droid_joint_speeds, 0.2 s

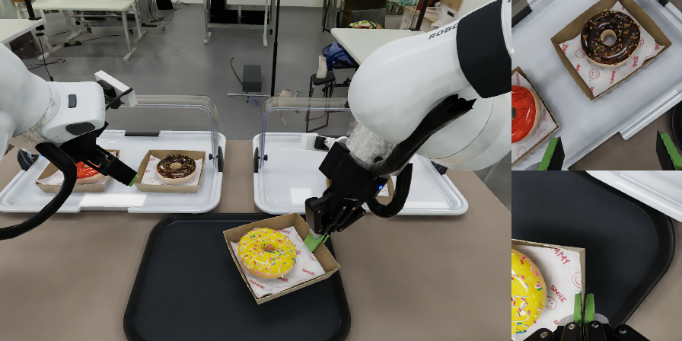R joints 37 -9 -10 -144 34 133 -20, 364 -127 62, -18 40 -90, 36 -82 -44, 4. L joints -21 -18 0 -155 0 170 15, 486 229 114, 49 -19 -85, -53 -84 -12, 83. Camera 26 -10 482, 78 -3 -62, -2 -100 3

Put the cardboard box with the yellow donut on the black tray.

[0.09, 0.28, 0.07, 0.16, 0.14, 0.13, -0.01, 0.94, 0.00, 0.00, 0.00, 0.00, 0.00, 0.00, 0.00, 0.00]
